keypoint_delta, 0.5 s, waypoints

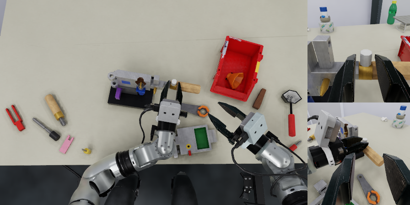R 153 639 150, -73 12 68, 68 0 73, 35. L 53 699 235, 17 0 99, 99 1 -17, 24. Camera 823, 0 97 26, 100 0 0

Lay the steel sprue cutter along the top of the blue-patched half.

R505494511489535474494491503 L475500463505500499496499501
